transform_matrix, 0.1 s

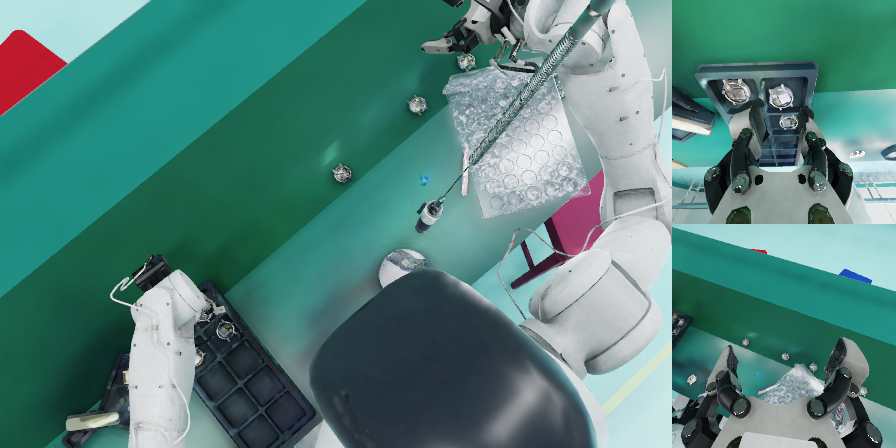R 460 -444 382, 75 31 -58, 38 -93 0, 120. L 398 186 48, 1 0 -100, -3 -100 0, 42. Camera 184 14 1335, 13 -11 -98, -66 -75 0
right matrix: 0.536 0.380 0.754 0.460 0.223 -0.925 0.307 -0.444 0.814 0.004 -0.580 0.382; gripper: 0.120
left matrix: 0.999 -0.031 0.007 0.398 -0.031 -1.000 0.001 0.186 0.007 -0.001 -1.000 0.048; gripper: 0.042

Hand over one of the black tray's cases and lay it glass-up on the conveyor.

left matrix: 1.000 -0.025 0.008 0.399 -0.025 -1.000 0.001 0.186 0.008 -0.001 -1.000 0.042; gripper: 0.041
